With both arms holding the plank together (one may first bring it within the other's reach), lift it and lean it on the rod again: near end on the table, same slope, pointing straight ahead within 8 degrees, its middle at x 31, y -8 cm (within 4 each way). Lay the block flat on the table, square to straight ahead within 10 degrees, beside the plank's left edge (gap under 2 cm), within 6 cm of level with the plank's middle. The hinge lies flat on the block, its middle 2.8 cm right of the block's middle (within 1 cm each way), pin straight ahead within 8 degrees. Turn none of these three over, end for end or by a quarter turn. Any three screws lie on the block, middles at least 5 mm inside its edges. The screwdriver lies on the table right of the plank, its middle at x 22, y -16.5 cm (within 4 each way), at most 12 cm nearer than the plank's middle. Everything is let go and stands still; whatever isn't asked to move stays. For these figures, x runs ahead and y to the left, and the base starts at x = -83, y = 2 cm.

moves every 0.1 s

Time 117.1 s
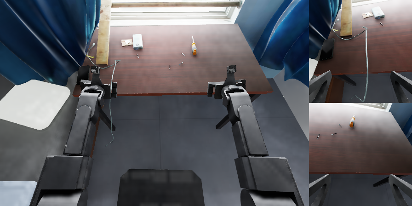C560 R575630350510552585599485497100e579608232 L438629352492551586599515500099e430607234

B505500502
B510500501
B515500501
B519500501
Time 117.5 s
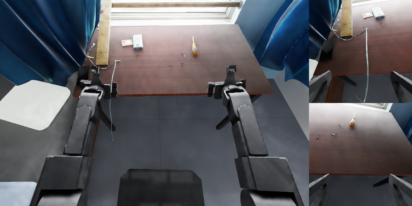C560 R575630350510552585599485497100e579608232 L438629352492551586599515500099e430607234

B520500501
B520501501
B520501501
B520501501
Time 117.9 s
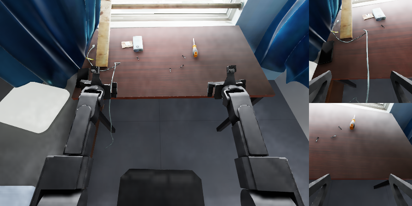C560 R575630350510552585599485497100e579608232 L438629352492551586599515500099e430607234

B520501501
B521501501
B521501501
B521501501
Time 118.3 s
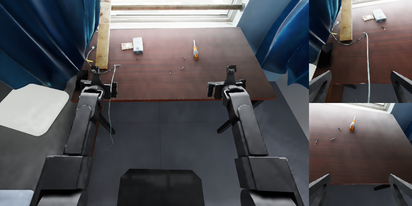C560 R575630350510552585599485497100e579608232 L438629352492551586599515500099e430607234

B520501501
B520501501
B520501501
B520501501
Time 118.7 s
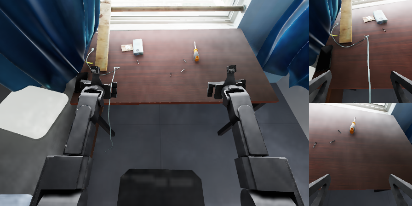C560 R575630350510552585599485497100e579608232 L438629352492551586599515500099e430607234

B520501501
B520501501
B520501501
B520501501
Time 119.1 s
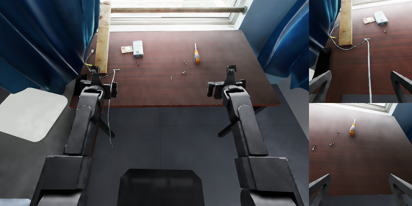C560 R575630350510552585599485497100e579608232 L438629352492551586599515500099e430607234

B520501501
B520501502
B520501501
B520501501
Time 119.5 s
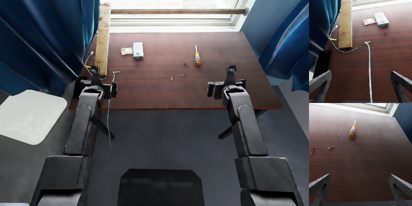C560 R575630350510552585599485497100e579608232 L438629352492551586599515500099e430607234

B520501501
B520501501
B521501501
B521501501
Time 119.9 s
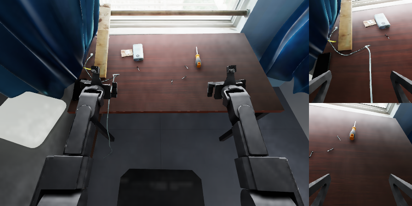C560 R575630350510552585599485497100e579608232 L438629352492551586599515500099e430607234

B521501501
B521501502
B520501501
B520501501
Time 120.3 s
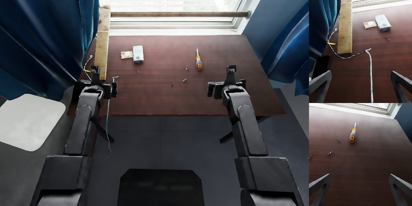C560 R575630350510552585599485497100e579608232 L438629352492551586599515500099e430607234

B520501501
B520501501
B520501501
B520501501
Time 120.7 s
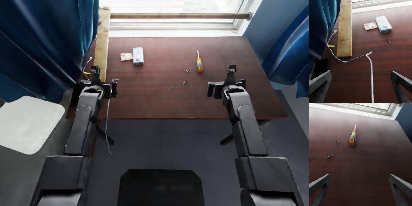C560 R575630350510552585599485497100e579608232 L438629352492551586599515500099e430607234

B520501501
B520501501
B520501501
B520501501
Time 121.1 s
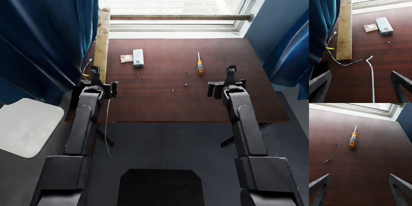C560 R575630350510552585599485497100e579608232 L438629352492551586599515500099e430607234

B520501501
B520501501
B520501501
B520501501
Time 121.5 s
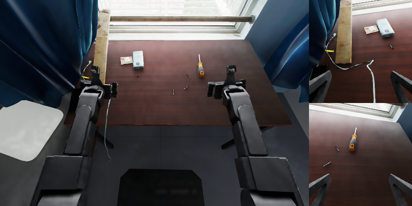C560 R575630350510552585599485497100e579608232 L438629352492551586599515500099e430607234

B521501502
B521501502
B521501501
B520501501
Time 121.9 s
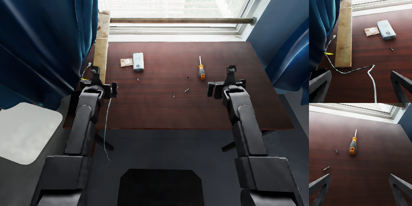C560 R575630350510552585599485497100e579608232 L438629352492551586599515500099e430607234

B520501501
B520501501
B520501501
B520501501
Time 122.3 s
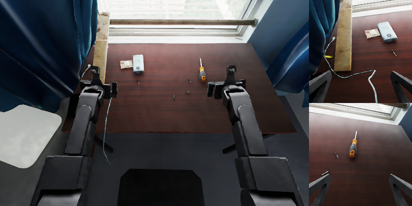C560 R575630350510552585599485497100e579608232 L438629352492551586599515500099e430607234

B520501501
B520501501
B520501501
B520501501
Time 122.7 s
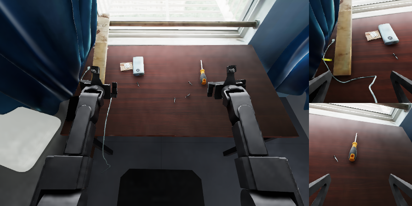C560 R575630350510552585599485497100e579608232 L438629352492551586599515500099e430607234

B520502501
B521502501
B521501501
B521501501
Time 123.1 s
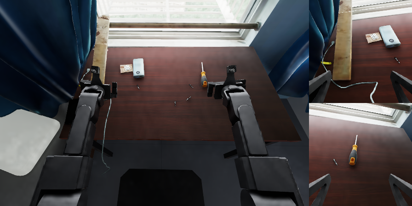C560 R575630350510552585599485497100e579608232 L438629352492551586599515500099e430607234

B520501501
B520501501
B520501501
B520501502
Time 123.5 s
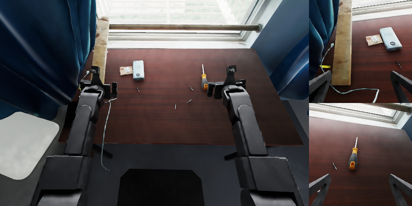C560 R575630350510552585599485497100e579608232 L438629352492551586599515500099e430607234

B520501502
B520501501
B520501501
B520501501
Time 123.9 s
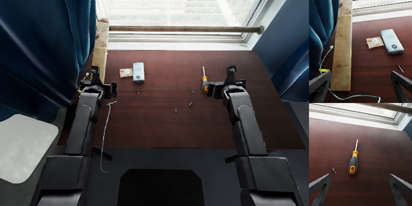C560 R575630350510552585599485497100e579608232 L438629352492551586599515500099e430607234

B520501501
B520501501
B520501501
B521501501
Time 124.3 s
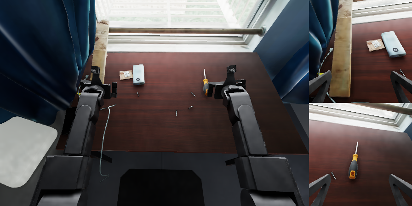C560 R575630350510552585599485497100e579608232 L438629352492551586599515500099e430607234

B521501501
B521501501
B520501501
B520501501
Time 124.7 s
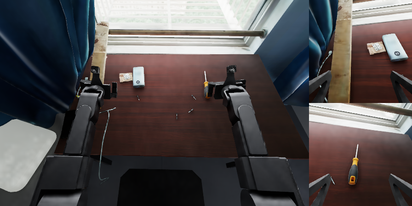C560 R575630350510552585599485497100e579608232 L438629352492551586599515500099e430607234

B520501501
B520501501
B520501501
B520501501
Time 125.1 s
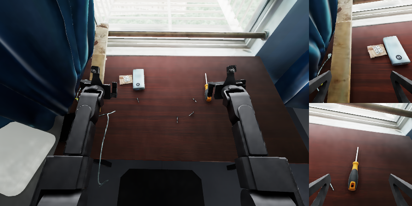C560 R575630350510552585599485497100e579608232 L438629352492551586599515500099e430607234

B520501501
B520501501
B521501501
B521501501
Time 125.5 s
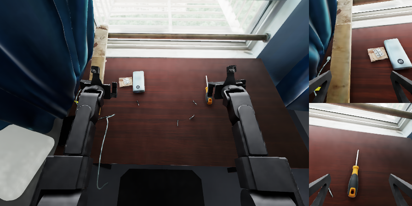C560 R575630350510552585599485497100e579608232 L438629352492551586599515500099e430607234

B521501501
B520501501
B520501501
B520501501
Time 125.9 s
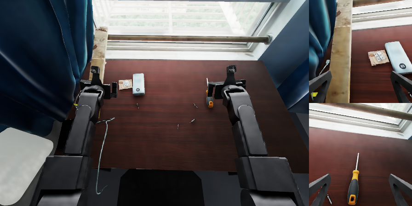C560 R575630350510552585599485497100e579608232 L438629352492551586599515500099e430607234

B520501502
B520501502
B520501501
B520501501
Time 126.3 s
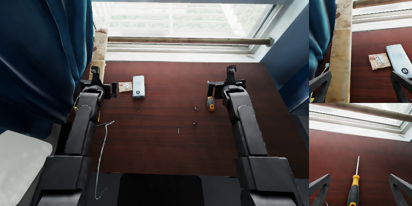C560 R575630350510552585599485497100e579608232 L438629352492551586599515500099e430607234

B520501501
B520501501
B521501501
B521501501
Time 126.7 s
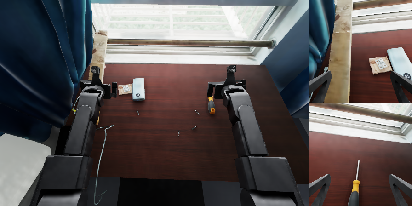C560 R575630350510552585599485497100e579608232 L438629352492551586599515500099e430607234

B521501501
B520501501
B520501501
B520501501
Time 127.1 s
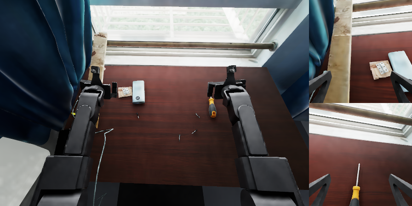C560 R575630350510552585599485497100e579608232 L438629352492551586599515500099e430607234

B520501501
B520501501
B520501501
B520501501
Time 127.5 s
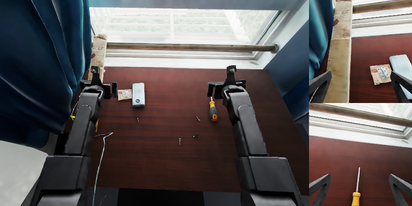C560 R575630350510552585599485497100e579608232 L438629352492551586599515500099e430607234

B520501501
B520502501
B520502501
B520501502
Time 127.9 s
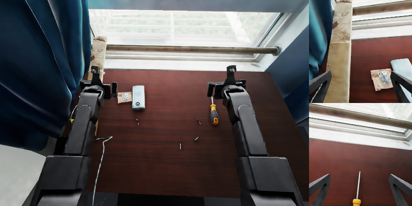C560 R575630350510552585599485497100e579608232 L438629352492551586599515500099e430607234

B521501502
B521501501
B521501501
B521501501
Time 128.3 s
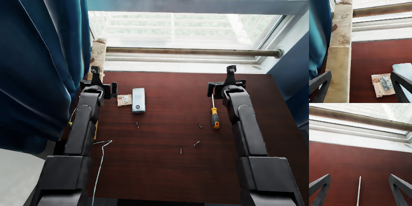C560 R575630350510552585599485497100e579608232 L438629352492551586599515500099e430607234

B520501501
B520501501
B520501501
B520501501
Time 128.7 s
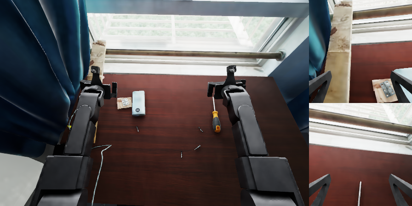C560 R575630350510552585599485497100e579608232 L438629352492551586599515500099e430607234

B520501501
B520501501
B520501501
B520501501
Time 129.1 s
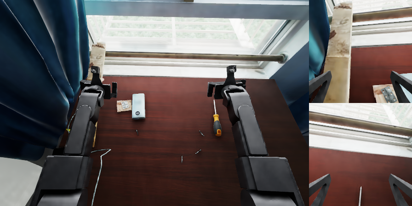C560 R575630350510552585599485497100e579608232 L438629352492551586599515500099e430607234

B520501501
B520501501
B516501501
B511501501
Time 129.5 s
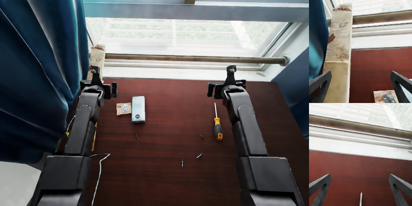C560 R575630350510552585599485497100e579608232 L438629352492551586599515500099e430607233

B506501500
hold
hold
hold
R500505491496501501500 L503504498496505500500
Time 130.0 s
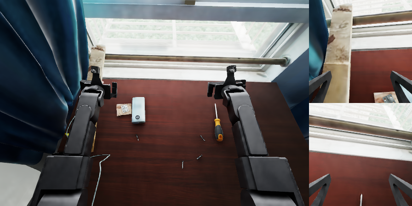C560 R575630350510553584599485497100e579608231 L439630352494552585599515498099e429607234

R501509483492501502500 L505508497492510500500
R501517464485503504491 L505514495486520502500
R504523450479505505491 L508518494481528503500
R503525443478505506487 L506522494478531507500
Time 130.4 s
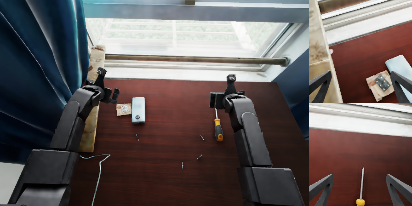C560 R576640334510574566599489496088e578608224 L445637347519570569592512462099e418602239

R502525442477505506492 L507525493477533508500
R501524442477505507488 L510528493477533511500
R500524443478506507493 L507530493478532515500
R501522452482505506491 L510530492481533517500
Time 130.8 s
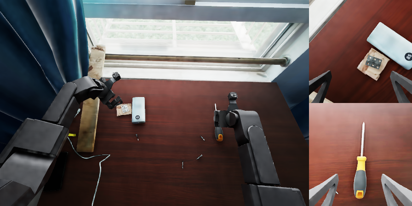C560 R576651310507593536600496492073e578608214 L451647343530590531558508419099e410591258

R499521461485504506495 L510529492483533519500
R501519478491503503500 L506530490485532523500
R500519491496502502500 L509529491487530522500
R499517495497501502500 L515526493491523516500
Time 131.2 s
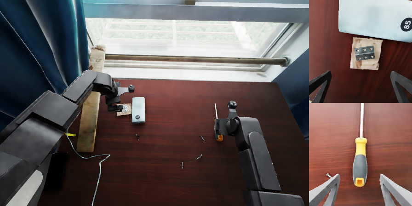C560 R577657303504596526599498490068e577608211 L453658339508600505515503401099e414583276

R498513498498501502500 L512524495493516511500
R498507499 L502521496496508506500
R498504499 L497519499498502503500
R498502500 L496514500
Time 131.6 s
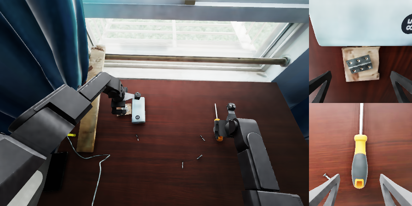C560 R577659302504597525599499490068e577608211 L455666337502600499504499400099e421581283

R498502500 L498509500
R498501500 L501503502
L500500503
L500499503
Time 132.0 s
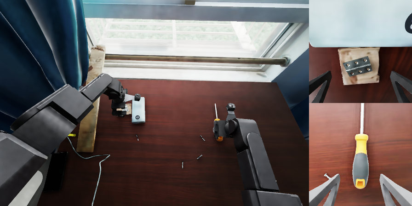C560 R576659302503597525599499489068e577608211 L455667337501600499504499400099e422581283

L500499503
L501499502
L500499502
L501499502
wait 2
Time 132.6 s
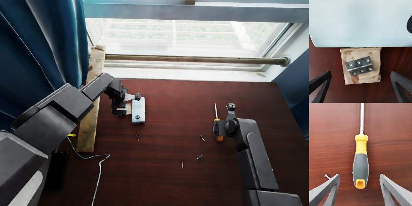C560 R576659302503597525599500489068e577608211 L455667338501600499504499400099e422581284

hold
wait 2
R501506501 L499503499
R501511502500502500500 L498507499500499500500
R501516502 L498509499
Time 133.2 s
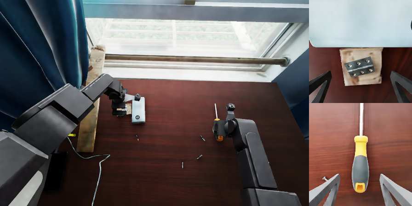C560 R576662303503597526599500488068e576608212 L455669337501600500504500400099e422581284

R501519503 L499510499
R502518502 L499508499
R502517501 L499506500
R501512501 L499504500
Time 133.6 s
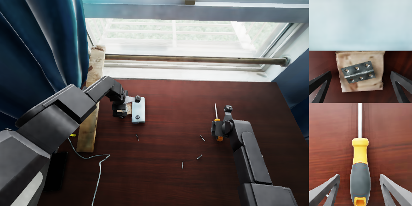C560 R577668304503597526599501486068e576609214 L454672337501600499505499400099e424581285

R501509500 L500503500
R500504500499500499460 L501501501500499500461
R500502500499500499460 L501501500500499500461
R499500501500499499467 L501501499500500499476
